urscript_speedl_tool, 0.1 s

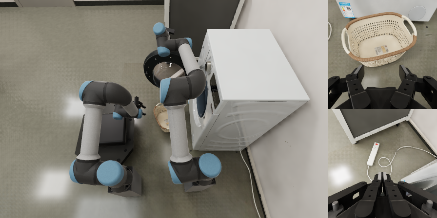R 46 826 1080, 29 84 46, 88 -4 -47, 1. L -184 1233 743, 68 73 5, 7 0 -100, 64. Camera 1503, -1 85 53, 100 1 0

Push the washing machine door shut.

speedl(in_tool([-0.053, -0.004, -0.025, -0.04, -0.05, 0.06]), a=5) # right
rq_move(254) # right
speedl(in_tool([0.000, 0.000, 0.000, 0.00, 0.00, 0.00]), a=5) # left
rq_move(63) # left
